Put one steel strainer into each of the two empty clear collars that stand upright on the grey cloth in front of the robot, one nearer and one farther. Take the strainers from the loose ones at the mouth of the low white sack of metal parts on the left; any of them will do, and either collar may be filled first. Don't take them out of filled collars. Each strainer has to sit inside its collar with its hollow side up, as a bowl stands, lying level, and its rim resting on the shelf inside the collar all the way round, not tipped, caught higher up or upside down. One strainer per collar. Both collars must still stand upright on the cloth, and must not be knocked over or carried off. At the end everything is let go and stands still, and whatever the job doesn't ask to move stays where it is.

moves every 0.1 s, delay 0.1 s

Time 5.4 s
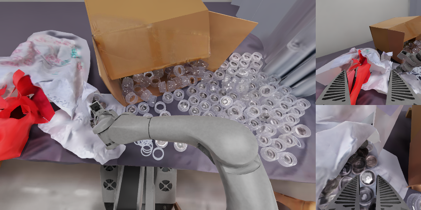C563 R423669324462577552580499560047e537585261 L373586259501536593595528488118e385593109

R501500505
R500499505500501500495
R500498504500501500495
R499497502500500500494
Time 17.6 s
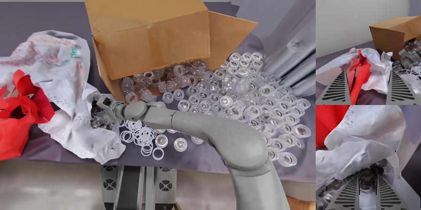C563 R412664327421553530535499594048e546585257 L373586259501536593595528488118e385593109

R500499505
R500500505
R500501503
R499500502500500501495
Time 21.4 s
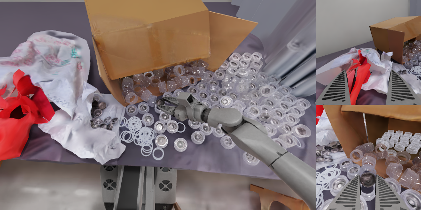C563 R499655333433553552561499579042e583585211 L373586259501536593595528488118e385593109

R499504497
R499504497
R499504497
R499503497
R499502498
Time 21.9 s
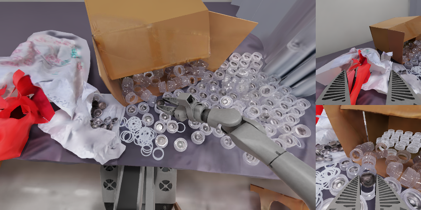C563 R499655333433553552561500580042e583586211 L373586259501536593595528488118e385593109

R499502498
R500501499
hold
hold
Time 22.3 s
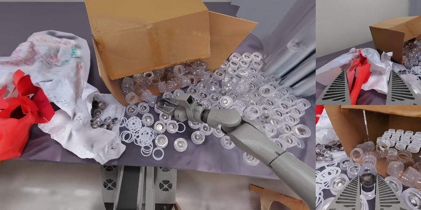C563 R499656332432553551560500580042e583586211 L373586259501536593595528488118e385593109

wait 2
R500502500
R500505500
R500507500
R500507501
R501507502
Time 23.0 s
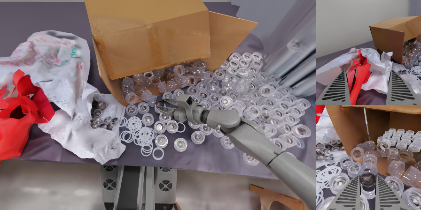C563 R498657332432553551560500580042e583586212 L373586259501536593595528488118e385593109

R501507502
R501507501
R501507501
R502505501
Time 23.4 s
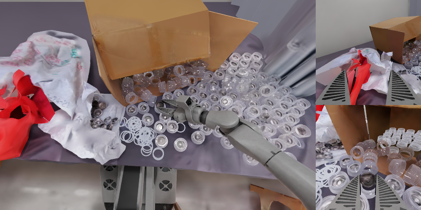C563 R498659332432553551560500580042e583587212 L373586259501536593595528488118e385593109

R502502501e500495501
R501501501e500495501
R501495505
R502497504
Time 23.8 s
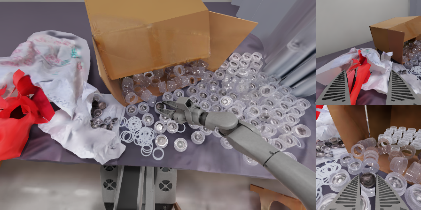C563 R498661331432553550560500580042e583586213 L373586259501536593595528488118e385593109

R502498504
R501499503
R500499502
hold
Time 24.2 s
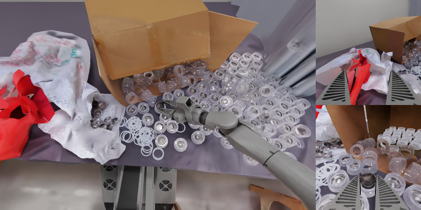C563 R498661332432553551560500580042e583586213 L373586259501536593595528488118e385593109

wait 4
R501500500
R501500499
hold
hold
hold
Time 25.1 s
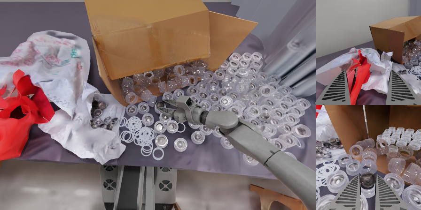C563 R499661332432553551560500580042e583586213 L373586259501536593595528488118e385593109

hold
hold
hold
hold
hold
R500500499
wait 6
R500500500500501500540
R500500500500501500540
R500500500500500500538
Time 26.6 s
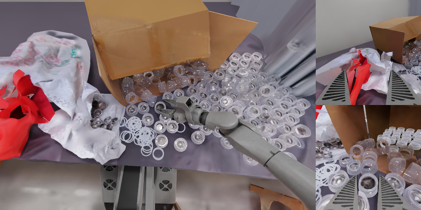C563 R498661332432553551560500580068e583586212 L373586259501536593595528488118e385593109

R500500501500500500518
R500500501500500500509
hold
hold
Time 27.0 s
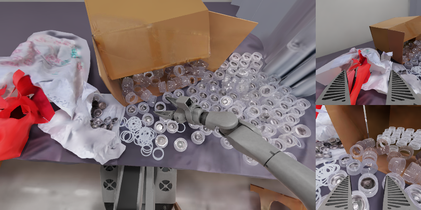C563 R499661332433553551561500580095e583586212 L373586259501536593595528488118e385593109

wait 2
R504492497
R509485494
R517479489
R522477485
R524479485
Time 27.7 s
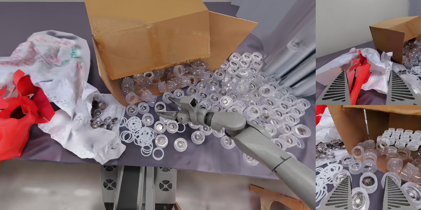C563 R503656328432553551560500580095e584585207 L373586259501536593595528488118e385593109

R523481486
R520470496504500500500
R518461503507500500500e501484484
R511466508507500500500
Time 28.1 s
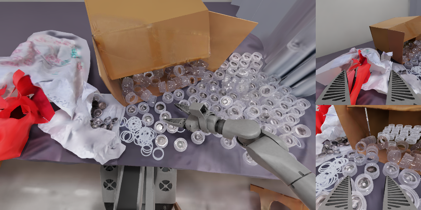C563 R511656319433556549561504579095e585582199 L373586259501536593595528488118e385593109

R504471513506500500500
R500487507
R500498501
R499498500
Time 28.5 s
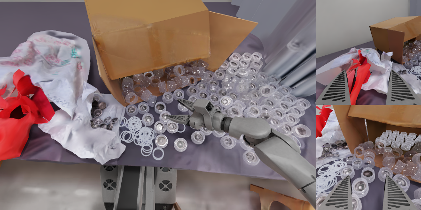C563 R513649321433554552561499579095e585579197 L373586259501536593595528488118e385593109

R499498500
R499498500
hold
hold
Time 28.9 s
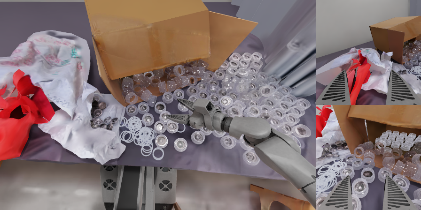C563 R513648322433553552561499579095e585579197 L373586259501536593595528488118e385593109

hold
hold
hold
hold
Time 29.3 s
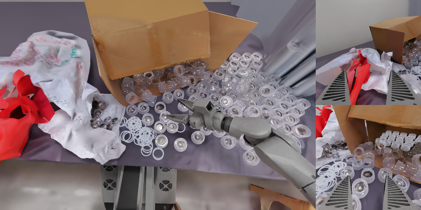C563 R513648322433553552561499579095e585579197 L373586259501536593595528488118e385593109

hold
hold
hold
hold
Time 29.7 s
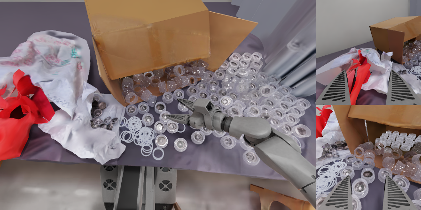C563 R513648322433553552561499579095e585579197 L373586259501536593595528488118e385593109

hold
hold
hold
hold
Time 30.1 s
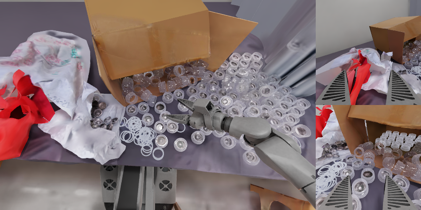C563 R513648322433553552561499579095e585579197 L373586259501536593595528488118e385593109

done
